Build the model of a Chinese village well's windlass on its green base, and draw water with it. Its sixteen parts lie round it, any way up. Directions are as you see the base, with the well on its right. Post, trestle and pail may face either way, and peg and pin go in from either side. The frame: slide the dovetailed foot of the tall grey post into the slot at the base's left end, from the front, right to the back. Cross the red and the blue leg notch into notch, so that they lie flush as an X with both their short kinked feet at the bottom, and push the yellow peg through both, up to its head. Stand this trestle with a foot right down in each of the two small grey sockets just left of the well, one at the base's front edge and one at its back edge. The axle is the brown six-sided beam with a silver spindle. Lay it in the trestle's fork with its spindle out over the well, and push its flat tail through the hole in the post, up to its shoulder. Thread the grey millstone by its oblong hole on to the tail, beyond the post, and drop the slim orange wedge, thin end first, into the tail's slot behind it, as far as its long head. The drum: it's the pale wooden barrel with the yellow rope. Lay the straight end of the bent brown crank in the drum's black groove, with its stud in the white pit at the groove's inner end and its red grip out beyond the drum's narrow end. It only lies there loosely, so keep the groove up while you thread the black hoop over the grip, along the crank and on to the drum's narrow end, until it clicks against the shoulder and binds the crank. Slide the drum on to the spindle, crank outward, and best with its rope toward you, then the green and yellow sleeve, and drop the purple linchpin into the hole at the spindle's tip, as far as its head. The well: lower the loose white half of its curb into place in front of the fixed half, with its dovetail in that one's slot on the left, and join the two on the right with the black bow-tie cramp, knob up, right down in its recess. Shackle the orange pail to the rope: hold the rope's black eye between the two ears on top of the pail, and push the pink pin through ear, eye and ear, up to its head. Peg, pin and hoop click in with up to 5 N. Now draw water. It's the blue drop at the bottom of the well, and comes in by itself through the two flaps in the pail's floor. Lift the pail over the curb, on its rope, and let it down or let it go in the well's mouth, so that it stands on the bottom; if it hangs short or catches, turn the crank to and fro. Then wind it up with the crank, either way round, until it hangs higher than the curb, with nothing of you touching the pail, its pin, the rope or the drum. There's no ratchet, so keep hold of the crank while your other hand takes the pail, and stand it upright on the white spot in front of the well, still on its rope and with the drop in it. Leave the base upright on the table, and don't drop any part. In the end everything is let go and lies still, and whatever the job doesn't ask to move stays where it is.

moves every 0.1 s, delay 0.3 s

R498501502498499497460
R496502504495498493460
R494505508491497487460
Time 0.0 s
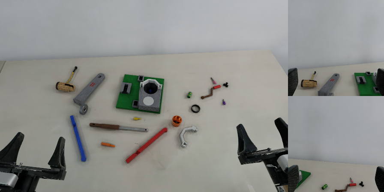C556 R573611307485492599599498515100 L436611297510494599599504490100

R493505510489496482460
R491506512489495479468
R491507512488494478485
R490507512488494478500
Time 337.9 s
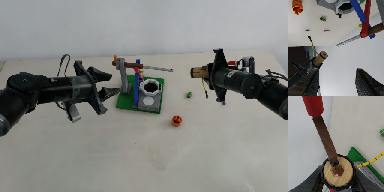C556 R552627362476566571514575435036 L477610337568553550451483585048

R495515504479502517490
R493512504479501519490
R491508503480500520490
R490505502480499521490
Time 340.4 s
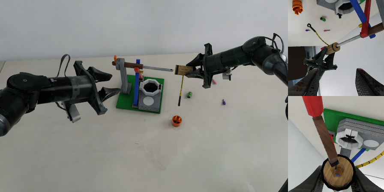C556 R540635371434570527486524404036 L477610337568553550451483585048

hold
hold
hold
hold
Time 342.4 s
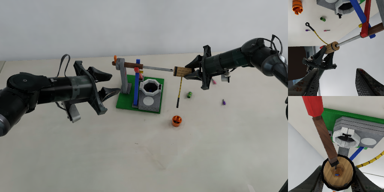C556 R538636369433570526486522403036 L477610337568553550451483585048

R496499502
R495499503
R495499504
R494499504
R493499504
R492500504
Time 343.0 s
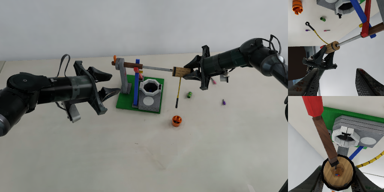C556 R537636369433570525486522403036 L477610337568553550451483585048

R493501504
R493502504
R493502505
R494502505
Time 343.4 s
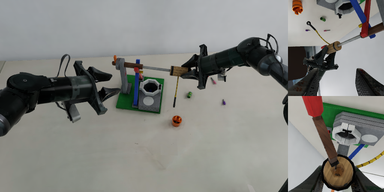C556 R535635369433569526486523404036 L477610337568553550451483585048

R493502504
R493503504
R494503505
R494503505
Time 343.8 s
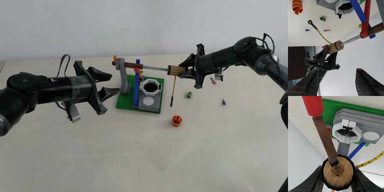C556 R532635370433569526486522404036 L477610337568553550451483585048

R492503504
R493503504
R492502504
R491502504
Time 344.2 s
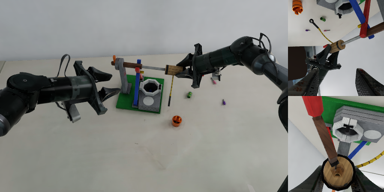C556 R530635370433569526486522404036 L477610337568553550451483585048

R492502504
R491502504
R491502504
R492502504
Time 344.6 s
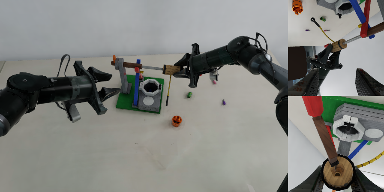C556 R528635371433569526486522404036 L477610337568553550451483585048

R491502504
R491501504
R492501503
R491501503
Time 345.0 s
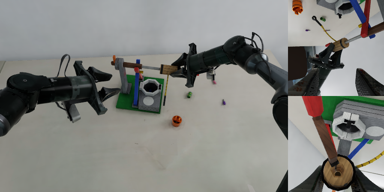C556 R525635371433569526486522404036 L477610337568553550451483585048

R490502504
R491502504
R491501504
R491501504
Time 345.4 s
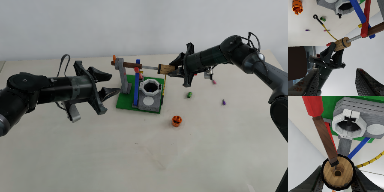C556 R523635371433570526485522404036 L477610337568553550451483585048

R491501504
R491501504
R491501504
R492501503
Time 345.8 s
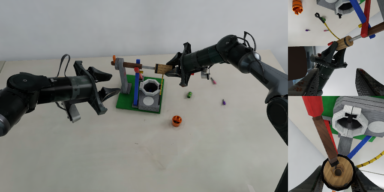C556 R520635372433570526486522404036 L477610337568553550451483585048

R491501503
R490501504
R491501504
R491501504
